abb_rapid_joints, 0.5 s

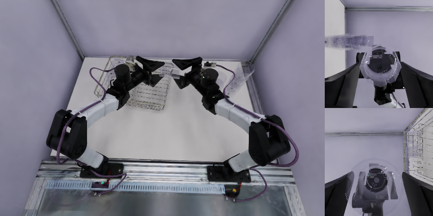R joints 26 87 55 30 -8 90, 406 -33 296, 82 57 -4, -4 -1 -100, 89. L joints -23 88 56 30 22 -90, 392 31 300, 71 -70 -3, 3 -1 100, 71. Camera -150 14 889, 50 1 -87, 3 -100 1
T_ROB_R: MoveAbsJ [26.4,87.3,55.0,29.8,-8.1,90.3], vmax, fine, tool0;
T_ROB_R: g_MoveTo 89.3;
T_ROB_L: MoveAbsJ [-23.3,87.6,55.7,30.3,21.5,-89.8], vmax, fine, tool0;
T_ROB_L: g_MoveTo 70.8;

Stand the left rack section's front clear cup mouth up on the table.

T_ROB_R: MoveAbsJ [26.6,87.4,55.8,30.4,-8.1,89.9], vmax, fine, tool0;
T_ROB_R: g_MoveTo 89.8;
T_ROB_L: MoveAbsJ [-22.8,87.4,55.8,30.4,19.7,-89.8], vmax, fine, tool0;
T_ROB_L: g_MoveTo 49.8;
